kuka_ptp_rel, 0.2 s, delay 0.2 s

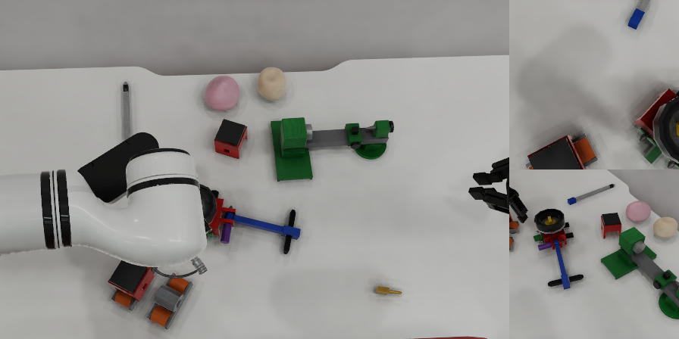R joints 16 63 -117 -72 122 58 -81, 359 -273 191, 30 59 -75, 89 -45 0, 17. L joints -61 -96 150 89 128 78 -297, 326 132 101, 20 9 -98, 55 -84 3, 56. Camera 95 37 796, 45 -2 -90, -5 -100 0

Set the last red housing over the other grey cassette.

R: GRIP(15.8)
L: PTP_REL {A1 2.18, A2 2.72, A3 -0.24, A4 -1.37, A5 -1.67, A6 -7.53, A7 11.29}
L: GRIP(57.4)
